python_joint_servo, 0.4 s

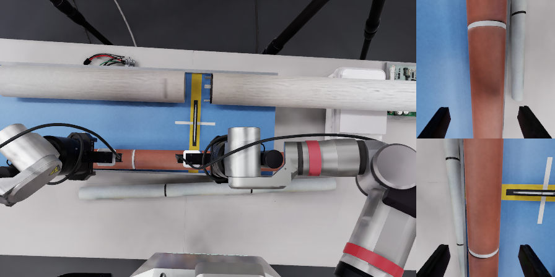R joints -87 -48 82 -118 104 -69 91, 240 -31 229, -9 15 -98, 100 3 -9, 78. L joints -40 96 -51 -122 -93 -55 -39, 232 318 226, -8 -16 -98, -100 -3 8, 78. Camera 309 23 1095, -1 -2 -100, 5 -100 2
right.servo_j([-1.517, -0.844, 1.426, -2.057, 1.811, -1.196, 1.581])
right.gripper.move(0.078)
left.servo_j([-0.692, 1.675, -0.895, -2.127, -1.617, -0.956, -0.682])
left.gripper.move(0.078)

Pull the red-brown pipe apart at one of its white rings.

right.servo_j([-1.519, -0.826, 1.431, -2.059, 1.821, -1.202, 1.601])
left.servo_j([-0.683, 1.683, -0.900, -2.139, -1.623, -0.948, -0.689])
